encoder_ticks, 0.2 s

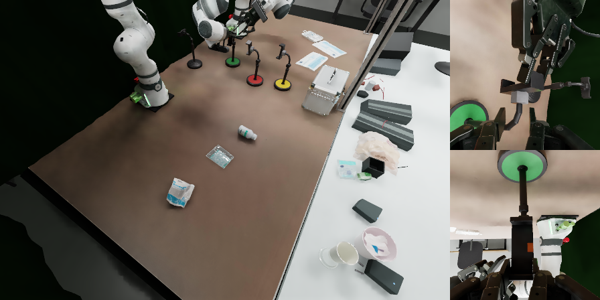R joints 21 -6 38 -149 120 136 37, 196 0 234, -14 90 -41, -99 -15 1, 31. L joints 42 78 -91 -138 38 132 -6, 218 65 237, -55 -56 -62, -69 -12 72, 33. Camera 816 -1084 765, -29 49 -82, 85 52 1
2285,1975,2483,358,3414,3600,2468,31,2523,2938,1011,481,2484,3552,1974,33

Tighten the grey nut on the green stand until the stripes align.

2289,1961,2485,351,3413,3609,2471,0,2523,2938,1011,481,2484,3552,1974,32
